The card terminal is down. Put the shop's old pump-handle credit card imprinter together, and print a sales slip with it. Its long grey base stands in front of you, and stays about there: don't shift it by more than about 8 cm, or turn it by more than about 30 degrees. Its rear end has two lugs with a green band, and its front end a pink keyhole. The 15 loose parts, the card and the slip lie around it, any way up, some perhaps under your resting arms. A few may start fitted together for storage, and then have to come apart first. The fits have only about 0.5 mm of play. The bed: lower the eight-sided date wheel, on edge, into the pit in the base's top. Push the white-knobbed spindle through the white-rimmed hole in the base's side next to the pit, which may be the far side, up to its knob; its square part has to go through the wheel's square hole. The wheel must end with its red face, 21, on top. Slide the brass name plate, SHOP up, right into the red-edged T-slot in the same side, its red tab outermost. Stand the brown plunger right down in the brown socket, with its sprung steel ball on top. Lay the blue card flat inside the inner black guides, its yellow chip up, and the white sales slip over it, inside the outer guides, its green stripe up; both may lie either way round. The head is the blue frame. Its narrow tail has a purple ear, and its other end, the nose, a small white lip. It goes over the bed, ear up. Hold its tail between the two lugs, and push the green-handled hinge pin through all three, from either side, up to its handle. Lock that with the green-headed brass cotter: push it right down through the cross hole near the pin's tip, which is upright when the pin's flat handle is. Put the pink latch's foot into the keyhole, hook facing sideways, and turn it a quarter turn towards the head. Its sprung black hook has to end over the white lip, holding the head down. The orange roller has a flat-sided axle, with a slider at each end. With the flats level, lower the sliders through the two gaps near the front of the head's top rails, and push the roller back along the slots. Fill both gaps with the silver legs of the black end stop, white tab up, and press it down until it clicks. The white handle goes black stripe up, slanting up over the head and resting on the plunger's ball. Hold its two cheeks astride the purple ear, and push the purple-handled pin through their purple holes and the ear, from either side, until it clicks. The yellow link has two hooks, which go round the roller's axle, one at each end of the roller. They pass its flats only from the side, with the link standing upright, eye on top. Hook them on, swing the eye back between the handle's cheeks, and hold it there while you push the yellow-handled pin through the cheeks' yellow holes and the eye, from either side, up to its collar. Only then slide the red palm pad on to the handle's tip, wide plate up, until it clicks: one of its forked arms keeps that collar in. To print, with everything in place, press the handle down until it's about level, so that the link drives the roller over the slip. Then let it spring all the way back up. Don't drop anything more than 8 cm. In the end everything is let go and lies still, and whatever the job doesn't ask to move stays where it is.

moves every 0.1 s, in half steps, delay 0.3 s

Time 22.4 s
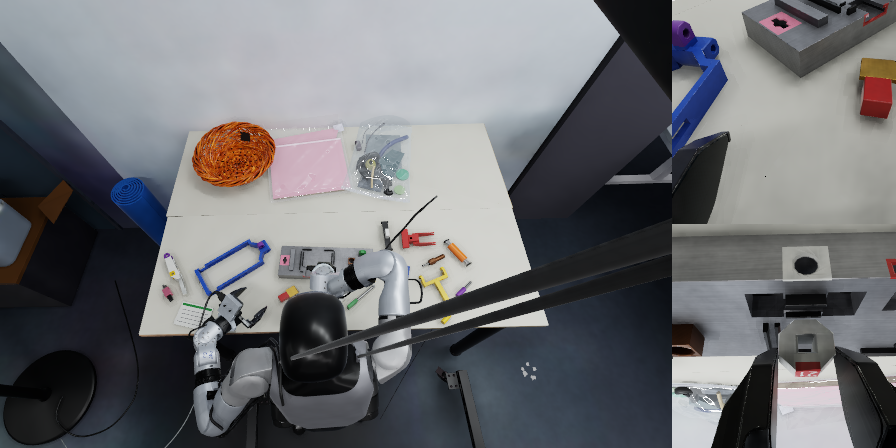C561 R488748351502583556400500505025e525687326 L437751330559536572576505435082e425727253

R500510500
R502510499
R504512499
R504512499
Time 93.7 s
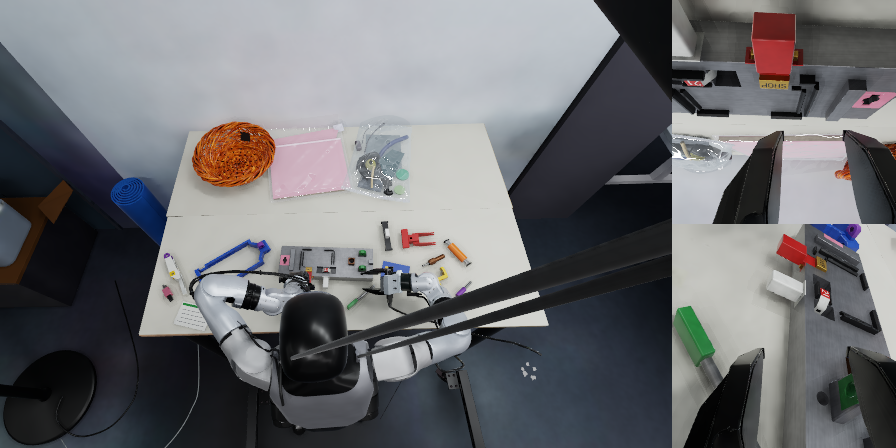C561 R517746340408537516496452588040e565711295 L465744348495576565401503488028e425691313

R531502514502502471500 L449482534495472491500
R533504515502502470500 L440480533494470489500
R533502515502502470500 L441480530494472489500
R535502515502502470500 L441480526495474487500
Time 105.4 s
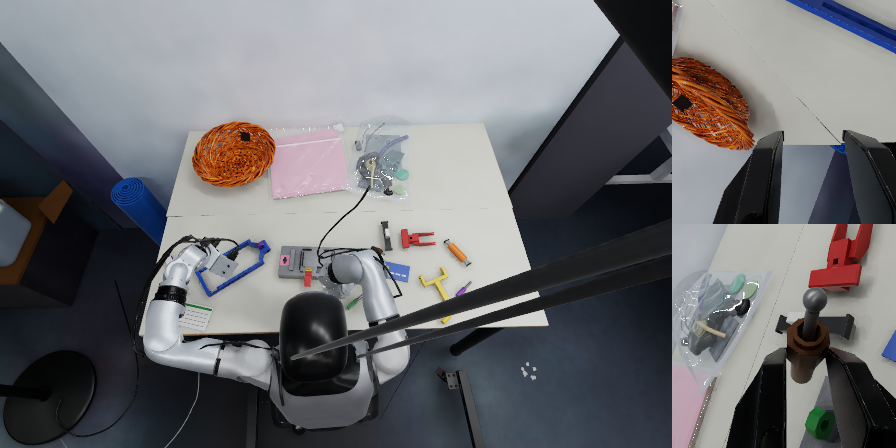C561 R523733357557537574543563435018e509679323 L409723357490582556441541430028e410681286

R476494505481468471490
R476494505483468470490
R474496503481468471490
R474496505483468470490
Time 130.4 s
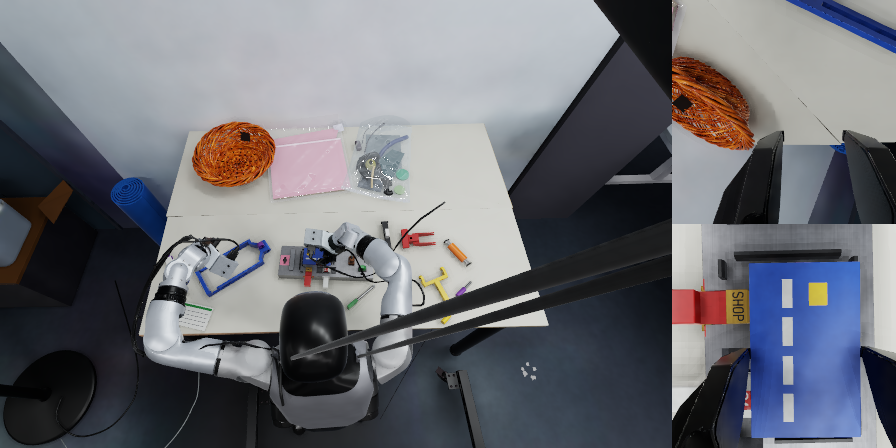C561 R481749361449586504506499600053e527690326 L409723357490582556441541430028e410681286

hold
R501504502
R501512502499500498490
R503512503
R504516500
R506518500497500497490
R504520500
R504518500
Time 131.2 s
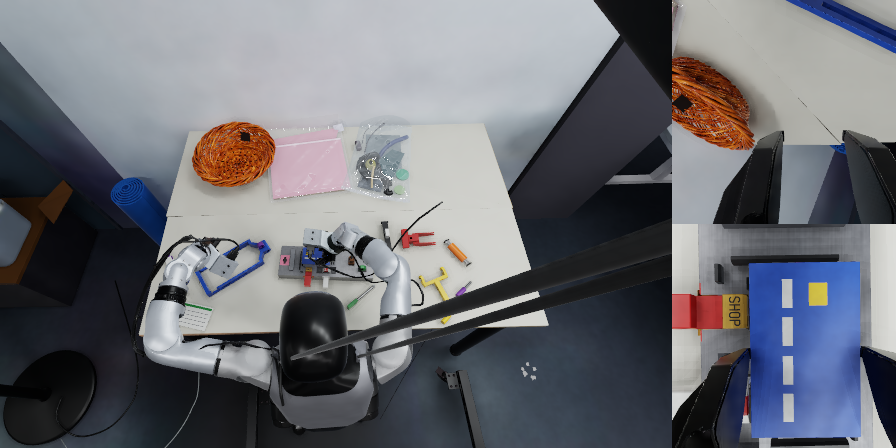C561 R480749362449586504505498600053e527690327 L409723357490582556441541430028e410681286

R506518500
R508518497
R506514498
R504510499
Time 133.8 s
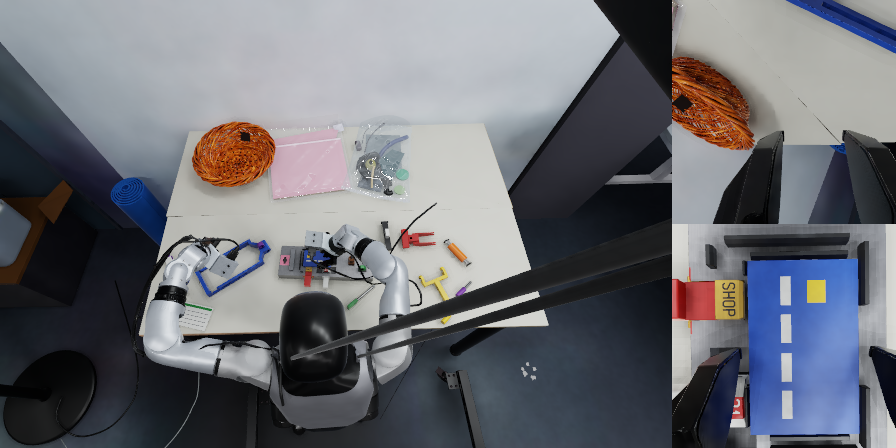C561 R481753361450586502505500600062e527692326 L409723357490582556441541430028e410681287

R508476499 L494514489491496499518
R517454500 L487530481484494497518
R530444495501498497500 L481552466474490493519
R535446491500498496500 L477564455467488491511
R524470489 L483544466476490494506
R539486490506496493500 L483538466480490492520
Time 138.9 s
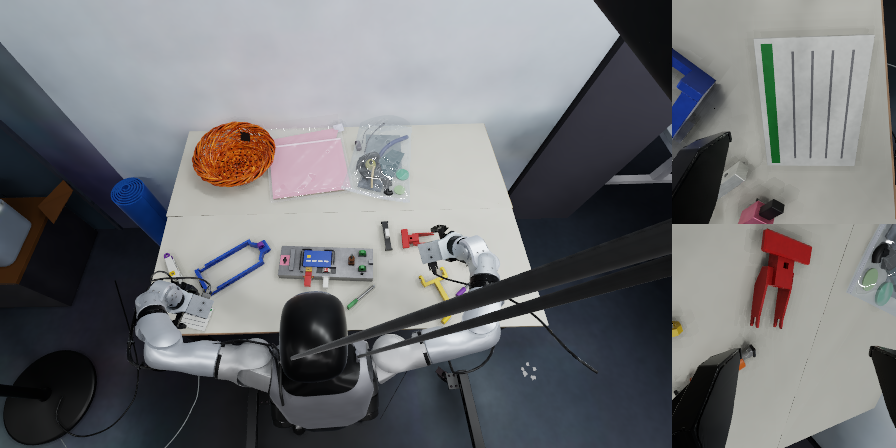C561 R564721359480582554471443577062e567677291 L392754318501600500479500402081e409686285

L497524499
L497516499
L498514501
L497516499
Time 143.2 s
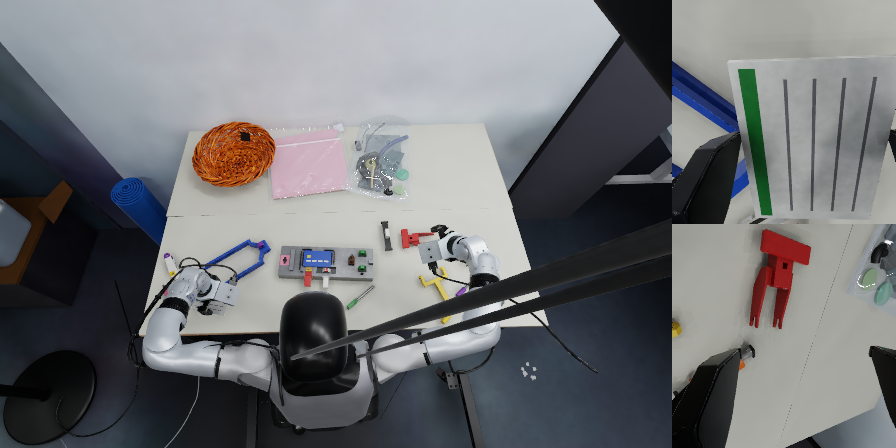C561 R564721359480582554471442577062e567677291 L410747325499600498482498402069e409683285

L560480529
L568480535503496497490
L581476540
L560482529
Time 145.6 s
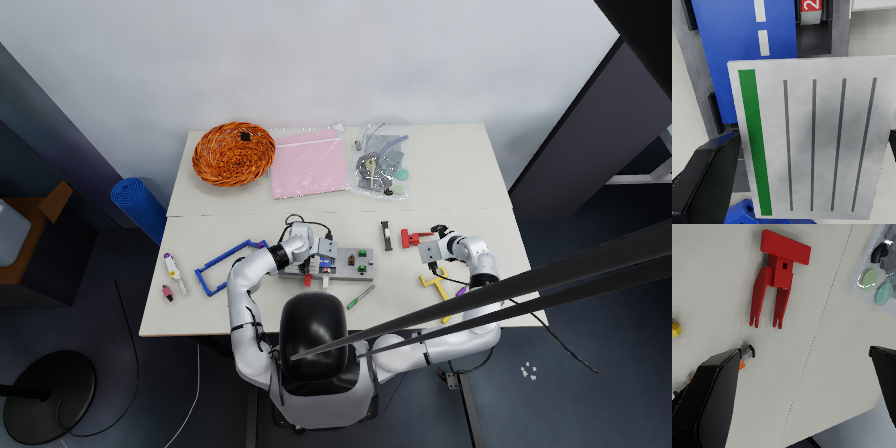C561 R564721359480582554471442577062e567677291 L474745354500600497495497400069e447691323

L527496522506500498490
L519492516
L515496512
L514500510
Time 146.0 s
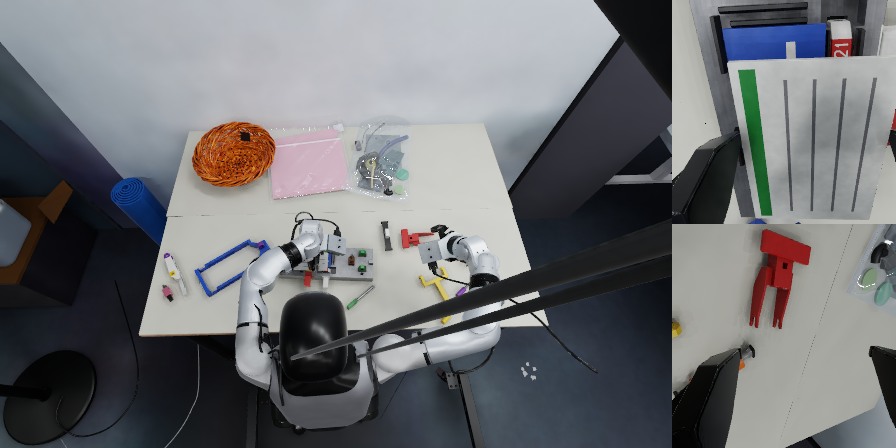C561 R564721359480582554471442577062e567677291 L481747357501600497496497400069e454693323

L515504507
L514508508
L514508508
L511504507
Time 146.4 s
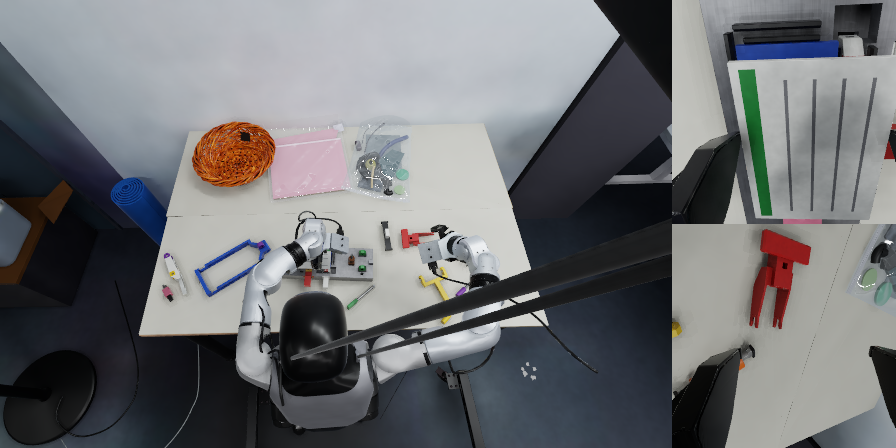C561 R564721359480582554471442577062e567677291 L482748358501600498496498400069e457694323

L507498506
L507496506
L508494504
L508494504
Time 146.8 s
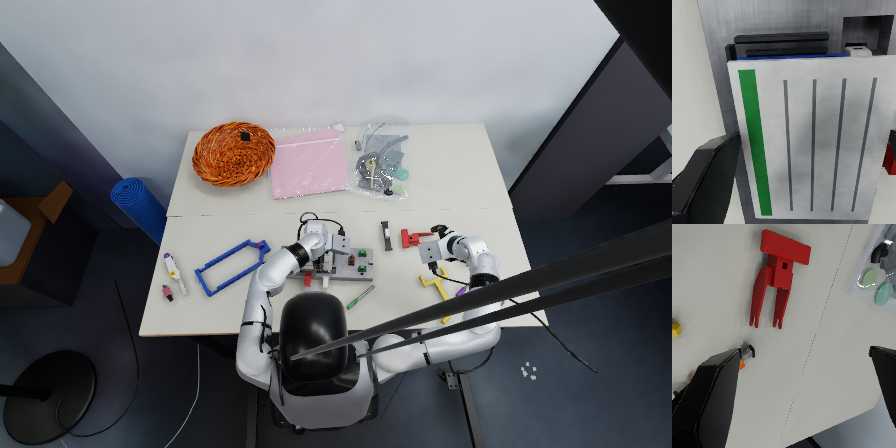C561 R564721359480582554471442577062e567677291 L483750358501600498496498400069e458696323

L508494504
L506494504
L505494502
L503494503
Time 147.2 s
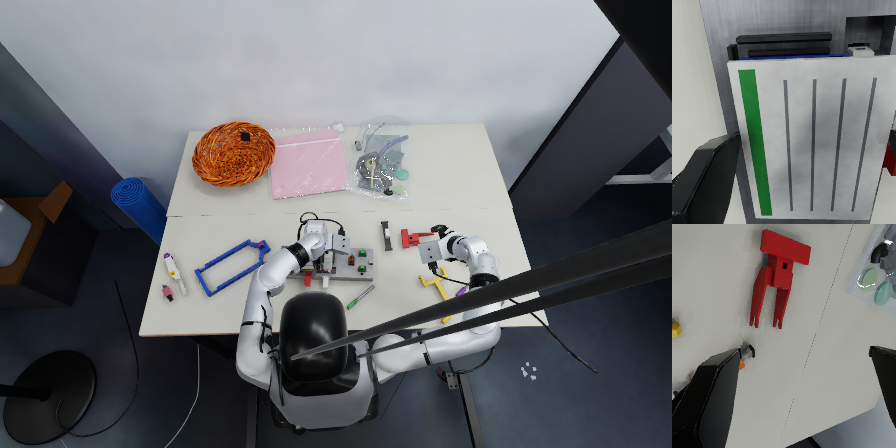C561 R564721359480582554471442577062e567677291 L483750358501600498495498400069e458696323

L503496501
hold
hold
hold
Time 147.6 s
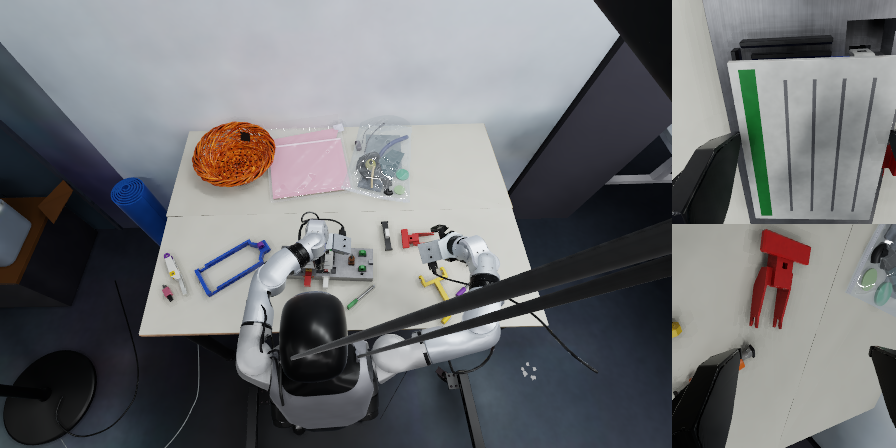C561 R564721359480582554471442577062e567677291 L483750359501600499495499400069e459696323

hold
L498506501501498502490
L498512501
L499514498
L497518497
L497520497
L499520496
L497520497
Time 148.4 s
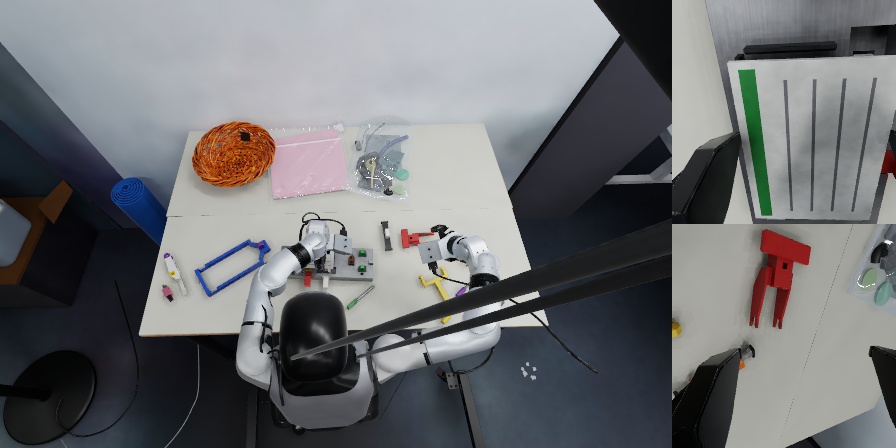C561 R564721359480582554471442577062e567677291 L484751359501600500494500400069e459696323

L497518497
L496518495
L497514497
L497510497
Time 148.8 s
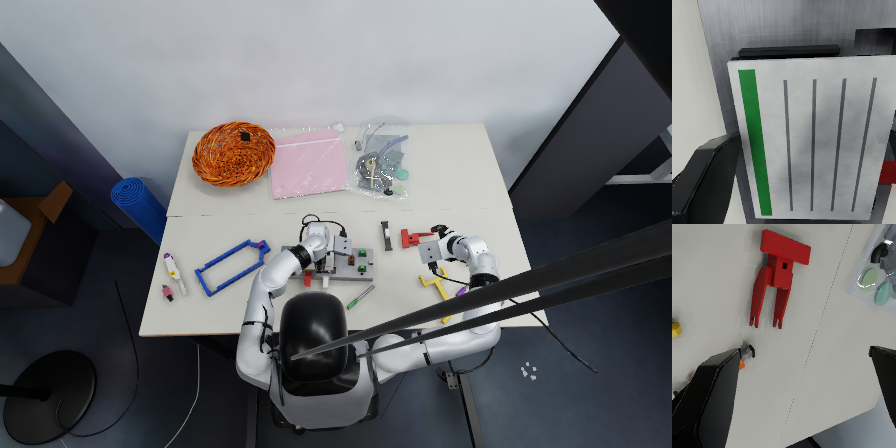C561 R564721359480582554471442577062e567677291 L484753359501600500495500400069e459697323

L497508497
L496508495
L496508495
L499506496
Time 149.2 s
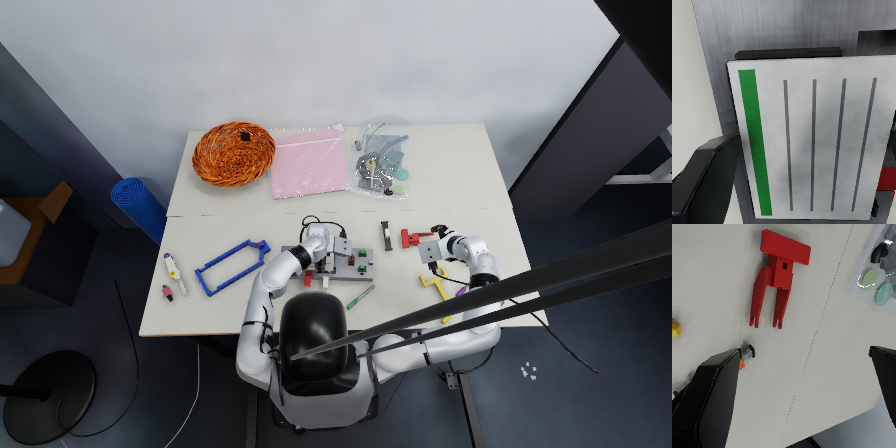C561 R564721359480582554471442577062e567677291 L484754359501600500495500400069e459698323

hold
hold
hold
hold
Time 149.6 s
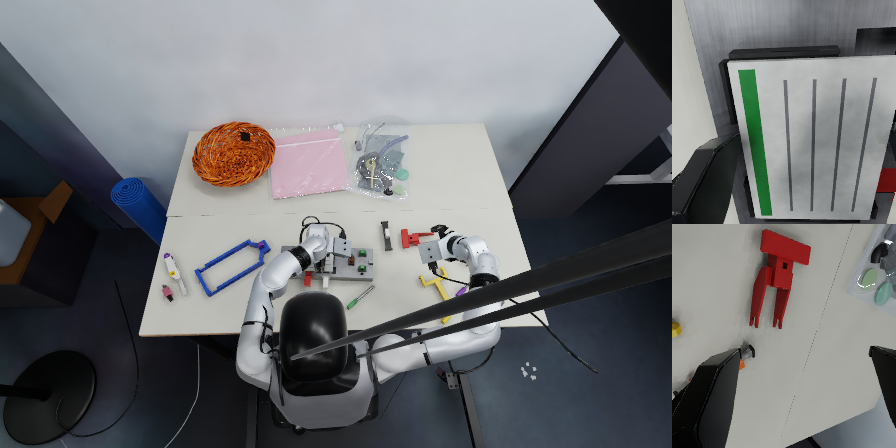C561 R564721359480582554471442577062e567677291 L484755358500600500495500400069e459698323

L500500500500498500514
L500500500499498498509
L500500500499500498505
hold
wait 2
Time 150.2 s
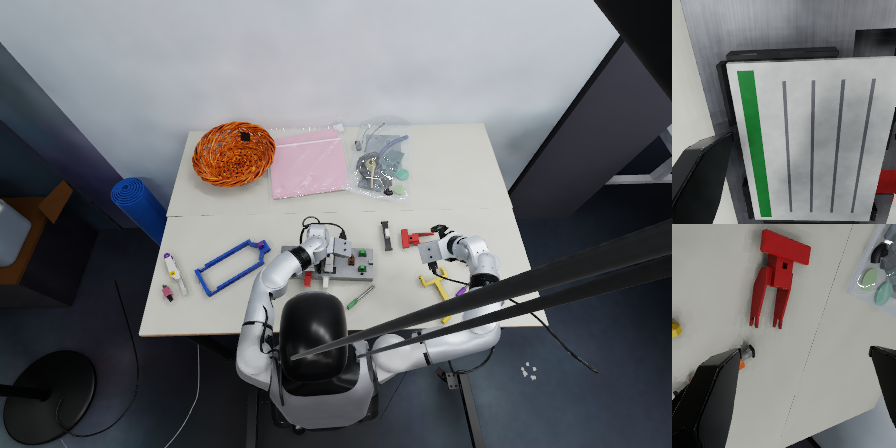C561 R564721359480582554471442577062e567677291 L484755358500600499495499400078e459698323

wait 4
R480510486497498492492 L502476499
R461520474494496485492 L502452499
R440530465492492477488 L497442497500498500500
R435534462491492476491 L493448494499496498500
R437530463492492477495 L493456492
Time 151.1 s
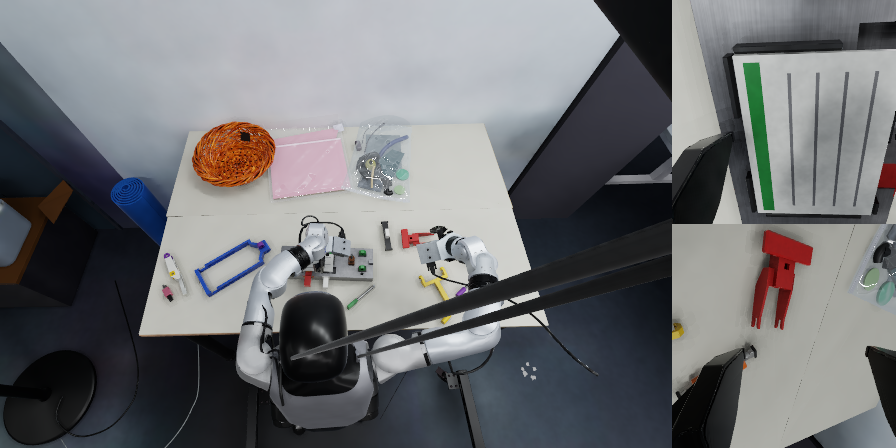C561 R560723356483584552468445577053e567677289 L483750359501600501495501400078e458696323

R439528463492494477495 L476468487501490491500
R439528463493494475495 L458478486503484486500
R439528463493494475500 L451486482506482483500
R437528463494492477491 L458488477506484483500
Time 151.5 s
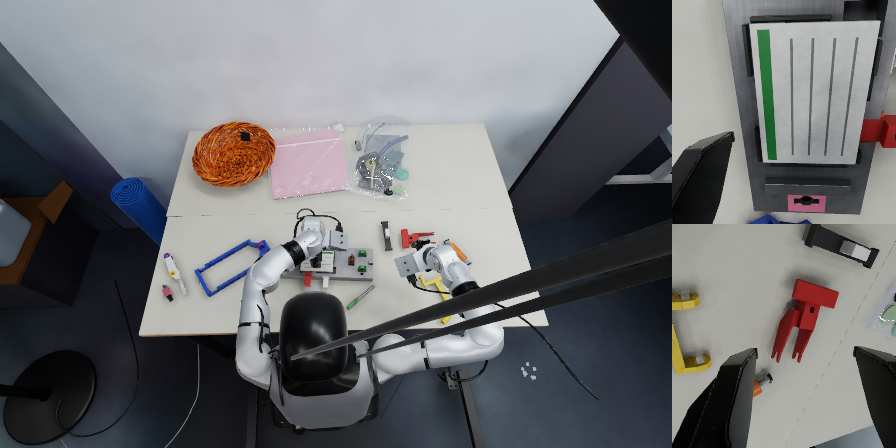C561 R549728350490588547460454579045e567677288 L480743358502600500498500400078e452692323

R439528463494494477492 L456486478506484481500
R443530461494494477500 L454484481506484481500
R445530461494496477500 L453482481506484481500
R446530458492498477500 L455480482508484480500
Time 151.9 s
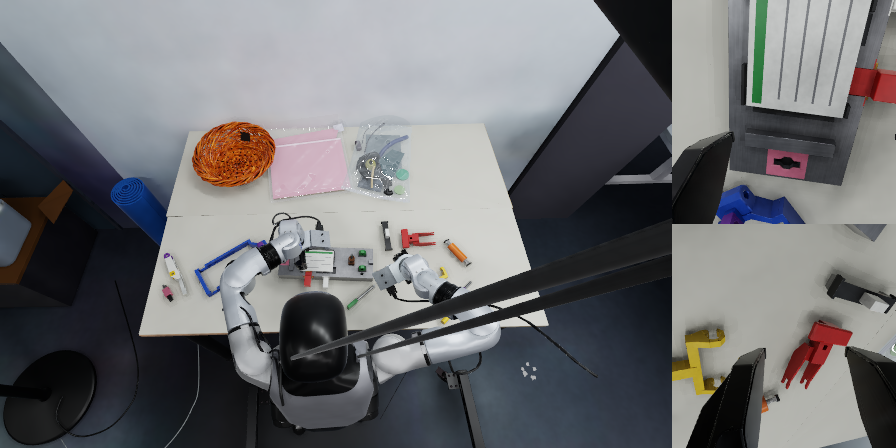C561 R536734343501591541449465579035e564676297 L467741355512599506515504401078e436691319

R447528460494498479500e430524598 L453480483508482480500
R450526463494500479500e413538594 L454482485508482480500
R448520468497500480500 L452480486508482480500
R447516471499500479500 L455480487508484480500
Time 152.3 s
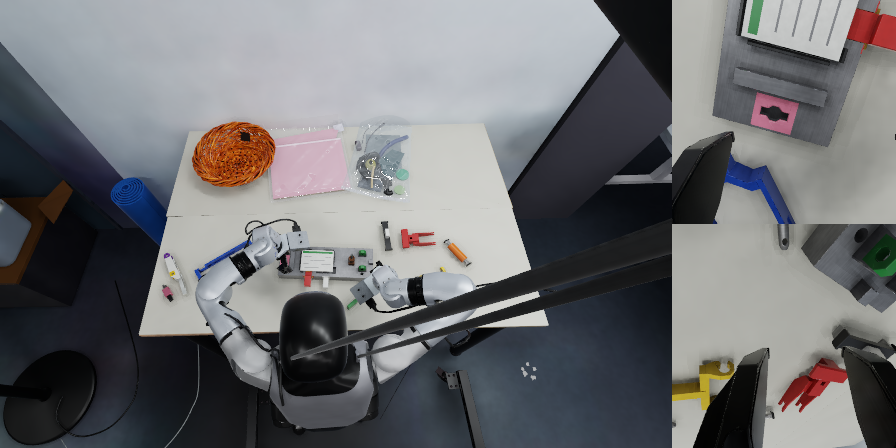C561 R525740336511593535441478577035e554677311 L457739353520597511527505404078e425691313

R452520469497502480500 L448476487509482479500
R452522469498502477500 L443476485511480477500
R467518468497504480500e381480506 L453478489509484479500
R480518463493506481500 L456476491511486479500
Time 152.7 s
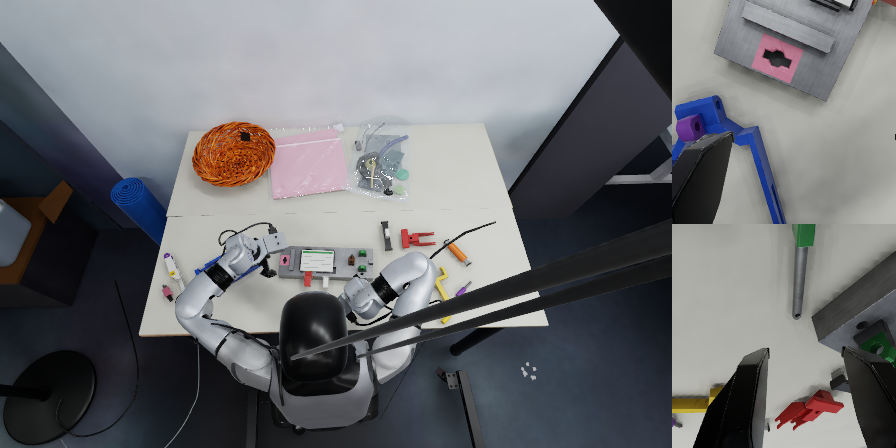C561 R511745330520592533434488574035e532682324 L444736349529594518542504409078e415691302

R483516472493506486500 L450476491511484479500
R484510485498502488500 L448478492510482481500
R494504496499502492500e469486490 L460478496508486482500
R503500503e482476492 L464482496507486485500
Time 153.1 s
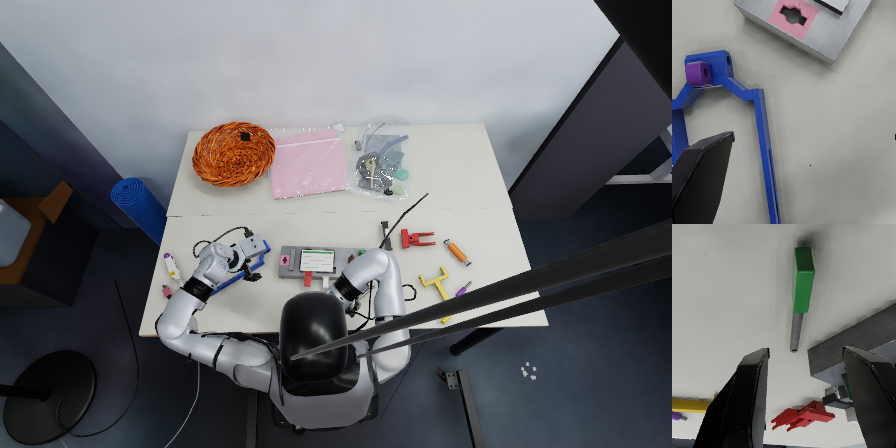C561 R505749324529591529433497574035e516681325 L433734346536590526553503415078e410689292

R508500505 L466484495506488487500
R509502501 L473486497507490489500
R506500504 L480490499505492492500
R506498504e488474490 L484492497504494492500
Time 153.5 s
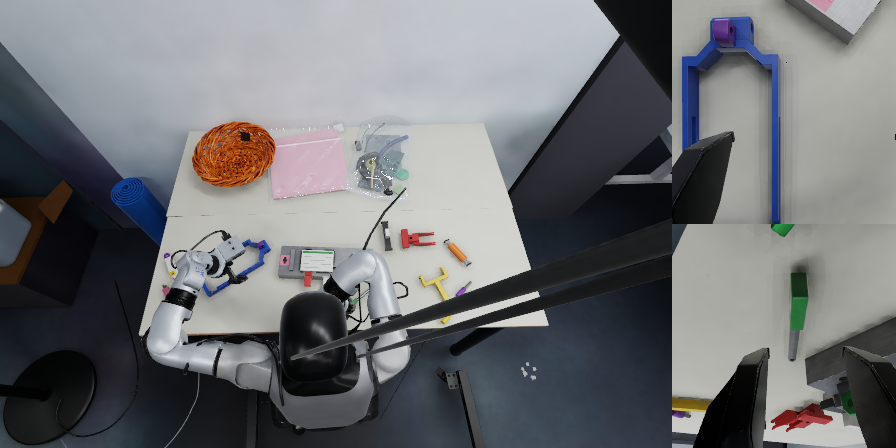C561 R504749324531591529434499575035e512680324 L427732345540586531559501420078e409687286

R504498505e484468487 L485492499504494492500
R504502499 L482492498502494495500
R503504497 L482492496502494495500
L482494496502494495500
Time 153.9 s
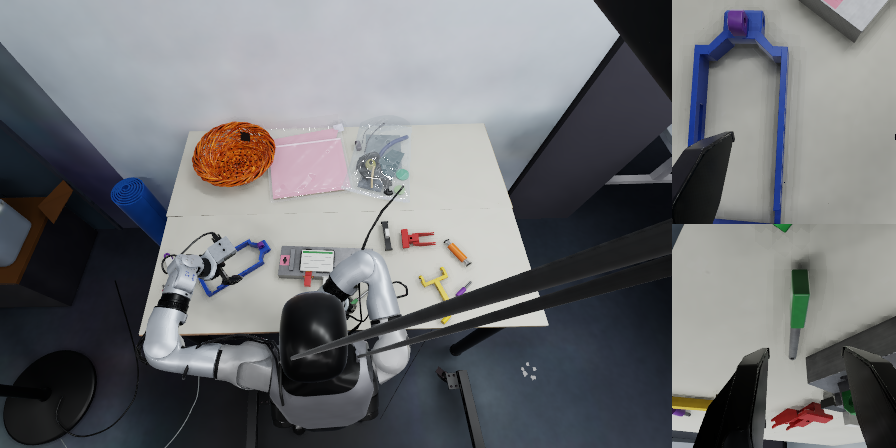C561 R505749324532590530433499575035e511678323 L424731345542583535563501422078e409686284

Re486474486 L486496497500494496500
Re486476486 L492498496
L495500498
R504502499 L497500497
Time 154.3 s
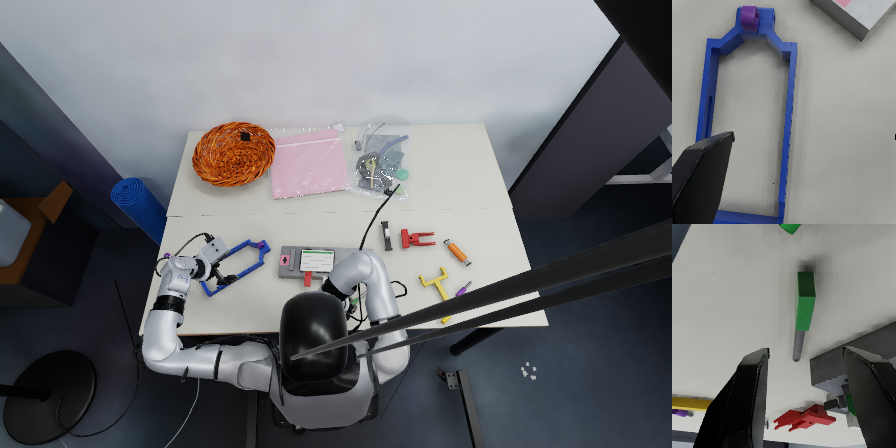C561 R505749324532590530433499574035e510676322 L422730344543582537565501424078e409685283

L497502497
L497502497
hold
hold
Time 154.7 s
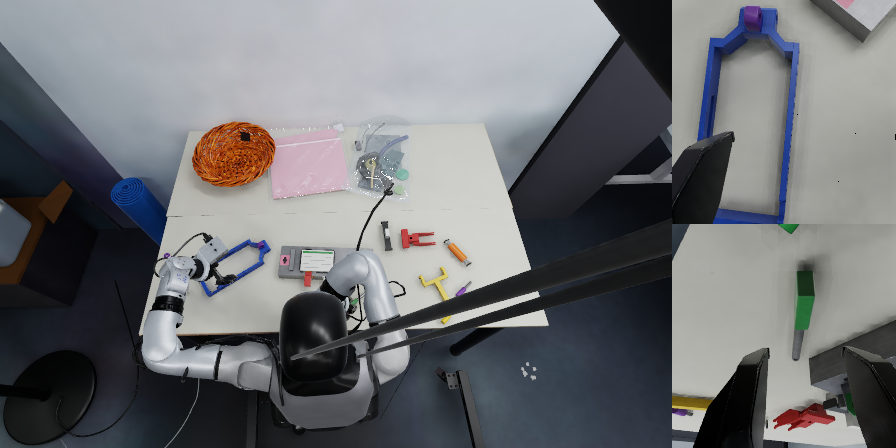C561 R505749324532590529434500575035e509675321 L421730344543582537565500424078e409685283

hold
hold
hold
R504518505
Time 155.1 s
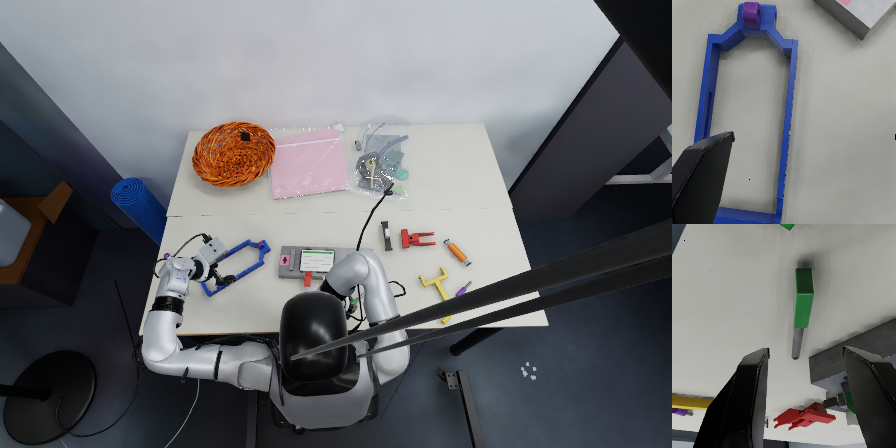C561 R505749324532590529434499575035e509675321 L421730344543582537565500424078e409685282

R505534509498502501500
R506536511
R501530515
R502526512
R502524510
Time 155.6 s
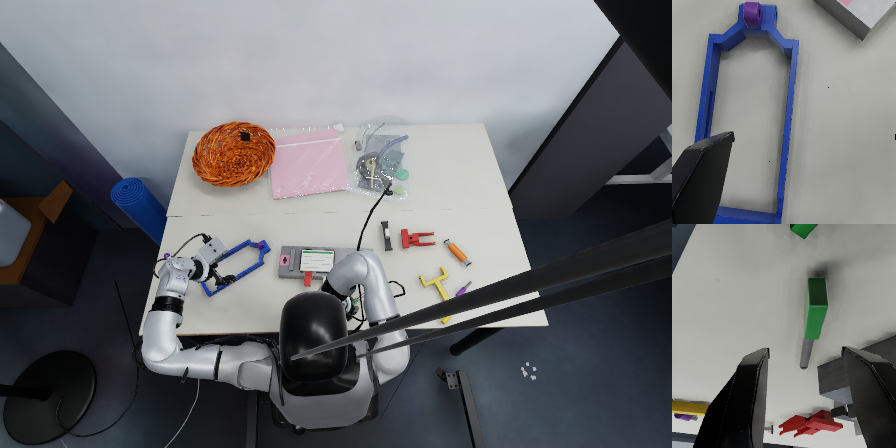C561 R507753324533591527435501576035e509677322 L421730344543582537566500424078e409685282

R501514508
R501512508
R503514508
R503518508
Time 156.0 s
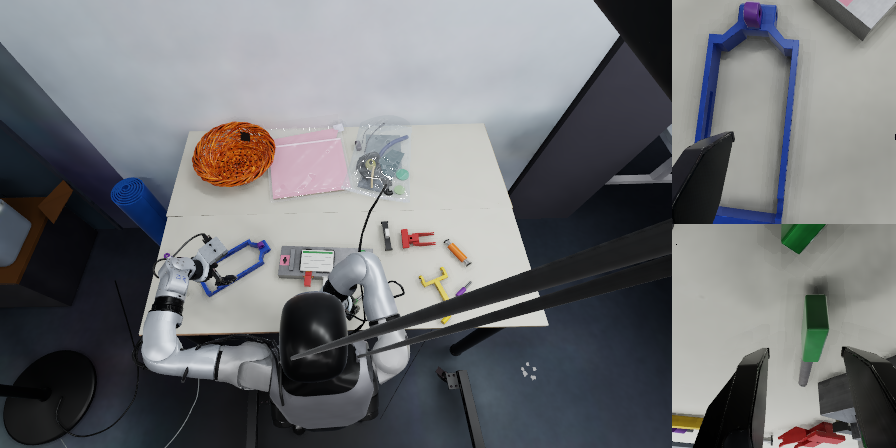C561 R507757326533590527435501576035e510681323 L421730344543582537566500424078e409685282

R503518508
R500512506
R500506504
R497504503
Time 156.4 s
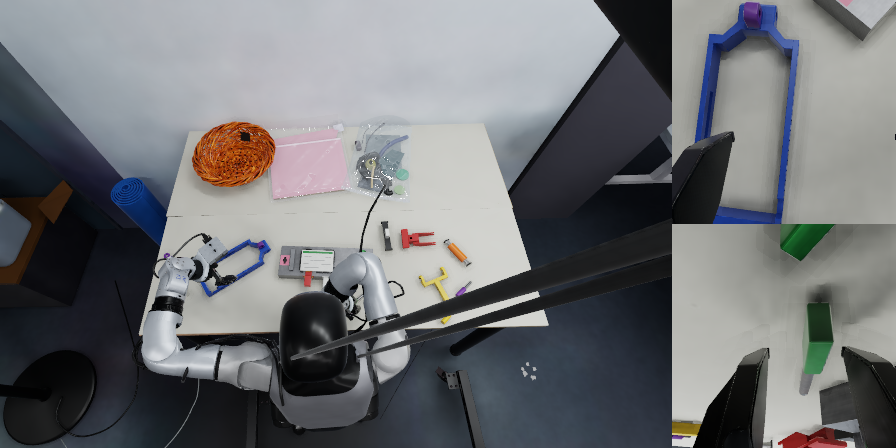C561 R508759326533591527435501576035e510682324 L421730344543582537566500424078e409685282

R496504501500500500465
R496502501500500500465
R498502501500498500481
R500502500500498500491
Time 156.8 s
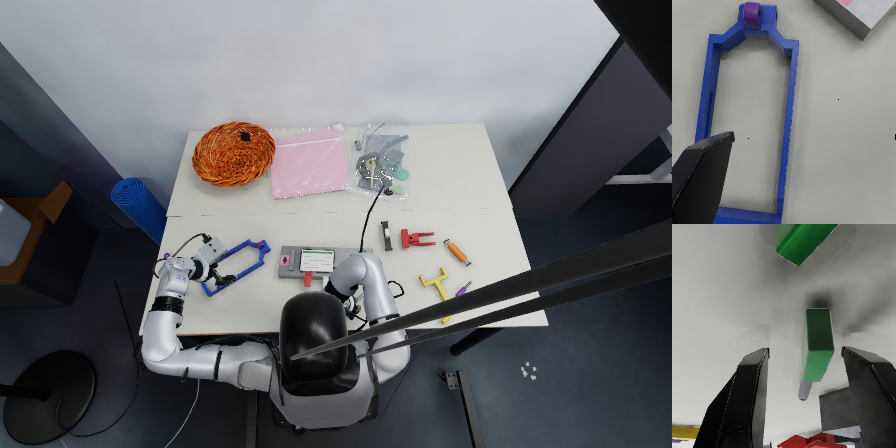C561 R508760327533590527435500576015e510683324 L421730344543582537566500424078e409685282

R500502500500498500491
R500500500500500500491
hold
hold
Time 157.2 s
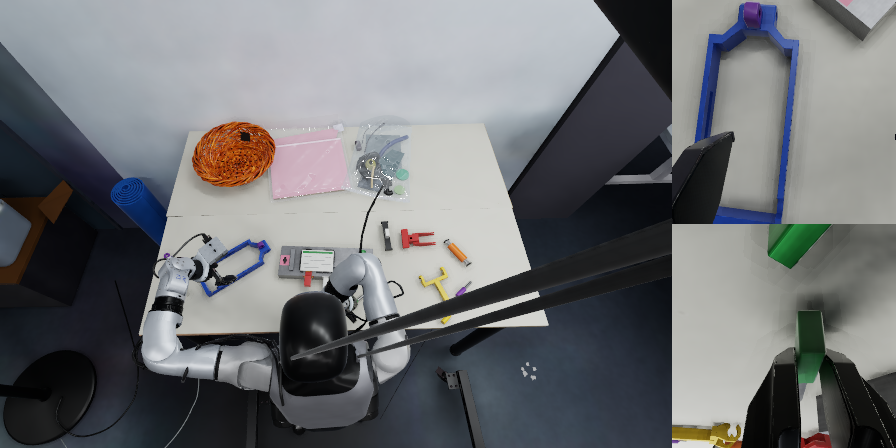C561 R508760327533590528435500576010e510683324 L421730344543582537566500424078e409685282

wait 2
R504476500 L502518506503502497479
R508452504501500502491 L505538513506506493479
R529446515504502511491 L507554519509508490467
R547456523506504517491 L508560521508508488476
R553466523507504519491 L505556519507508491488
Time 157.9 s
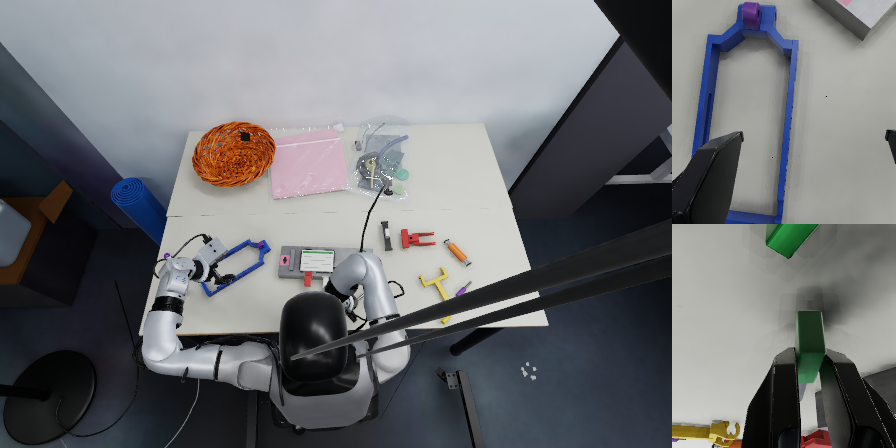C561 R509755329531591529435498576010e515679324 L422734345546580538564499423053e408688284

R553466529509500518491 L502550518508508493490
R556464530510500520491 L501546515507506495492
R559462534510502520491 L500546513507506495500
R539478520507498512491 L501532508503506497500
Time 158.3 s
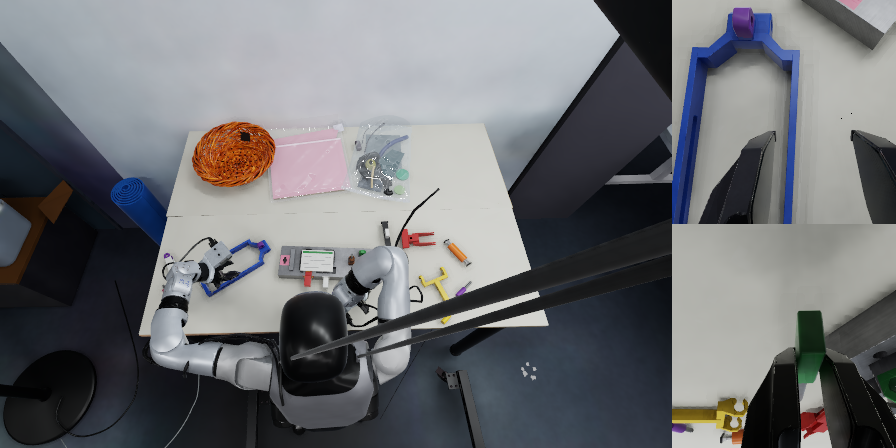C561 R518749333523592531440489579010e527671321 L423742349553575540561499421032e408694287

R541480519507498512491 L500526504
R550474524506500515491e589496440 L501524504502504499500
R562462535510504520491e609508415 L505526507503506497500
R541476523506498511491 L503520503
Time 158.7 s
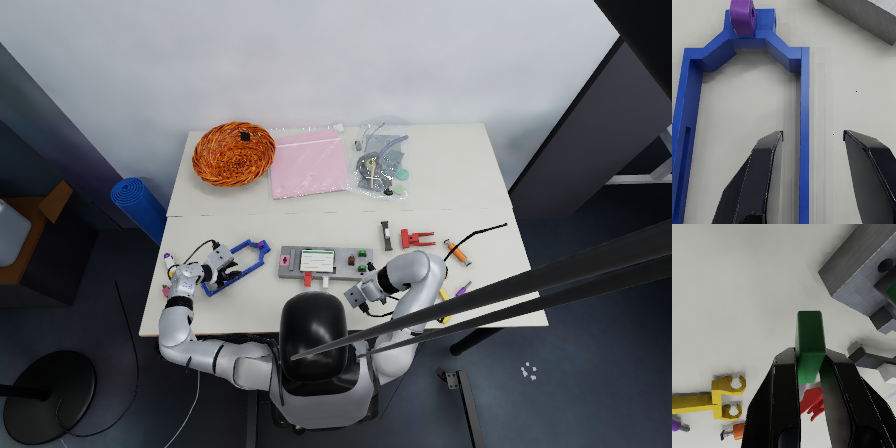C561 R527744337514593535444478580010e544665313 L423748350556572540559499419028e409700290

R540474528507496508491 L500512500
R548470531509498512491 L501506497
R563458545515502518491 L503506497
R542470533510498509491 L506506498
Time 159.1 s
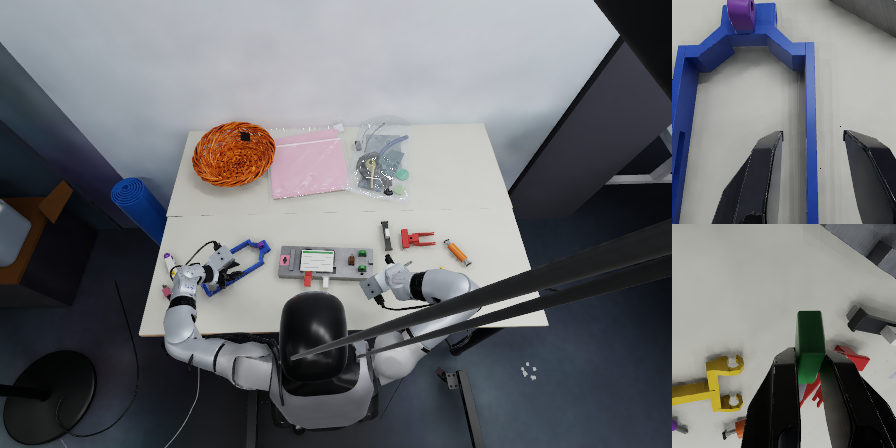C561 R537738342503592539451467581010e559669299 L423751352558570541558500418028e410702292

R543470531510498509491 L505506496
R547464534509500514491 L504504499
R563454543513504519491
R543466531509502512491
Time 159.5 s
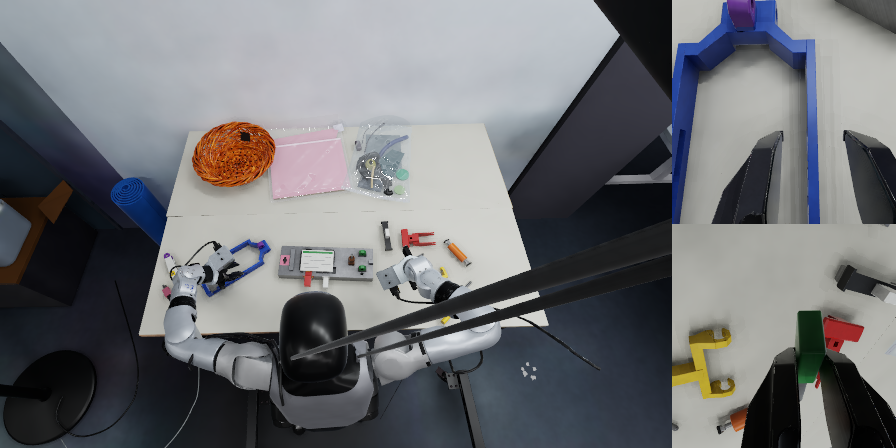C561 R545733347494590544457458580010e566675289 L424751351558571540557500418028e410702292

R537464531511502513491
R533462531511502513491
R536458534512504515491
R527464528509502514491
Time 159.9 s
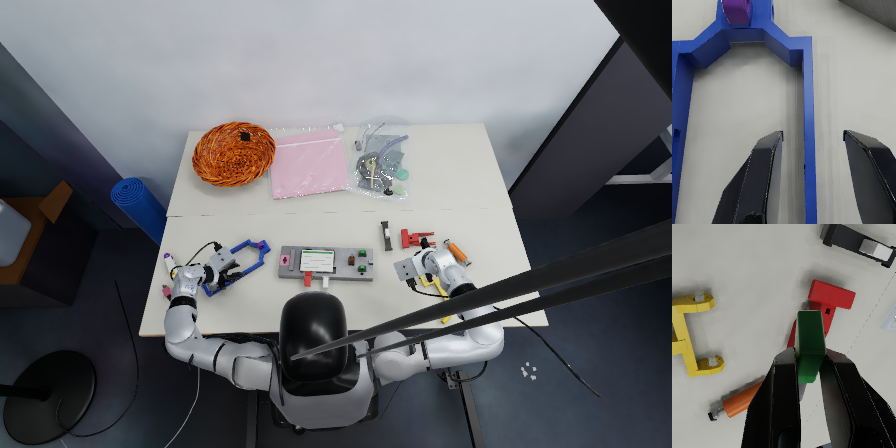C561 R554730351489588547461453579010e568677287 L424752351558571540557499418028e410702292

R518468525509502512491
R515472522508502510491
R511476519508502510491
R509476518507502508491e500506506
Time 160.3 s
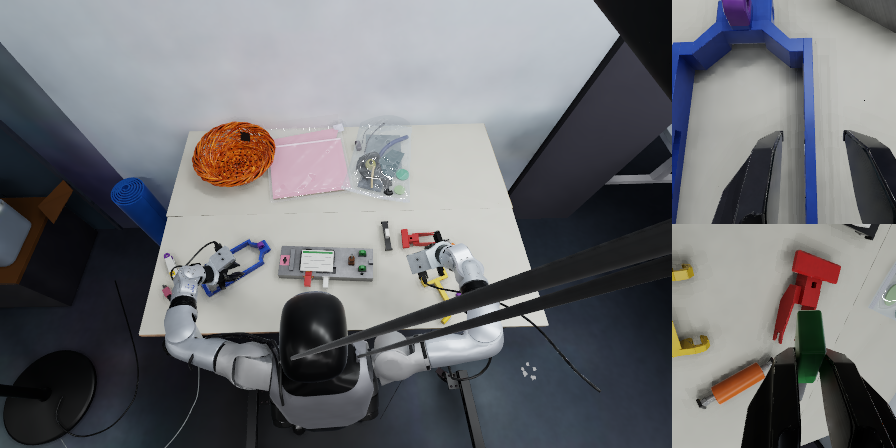C561 R561726355485585551467447578010e567677288 L424752351558571540557500418028e410702292

R508478516507502508491e500508506
R502464527514500508491
R498452535518498508491
R499466526514498508491
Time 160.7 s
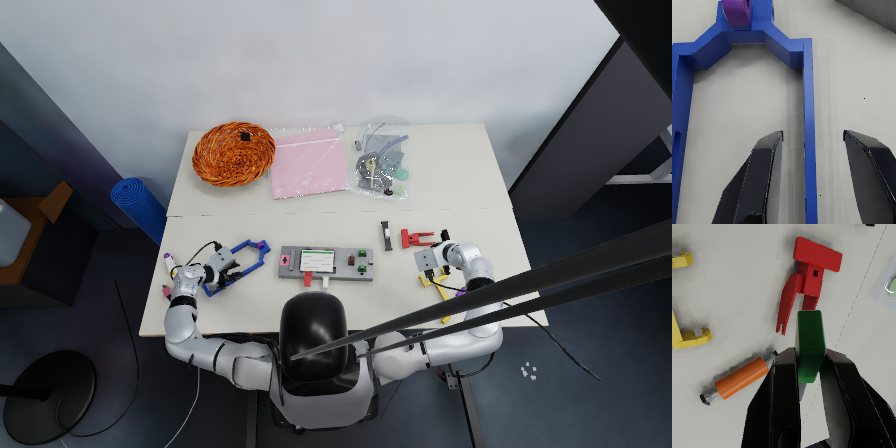C561 R564726354483585549470448580010e567676289 L424752351558571540557500418028e410702292

R498476518508500505491
R497480514506500504491
R494484513506500504491
R493484511506500504491
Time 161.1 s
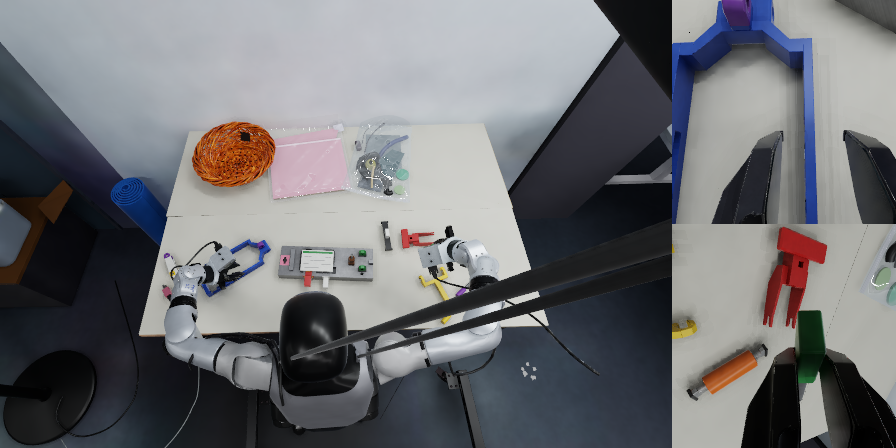C561 R565723357481583553471444578010e567676290 L424752351558571540557500418028e410702292

R493486511506500504491
R493486511505500502491
R496488508
R498492505
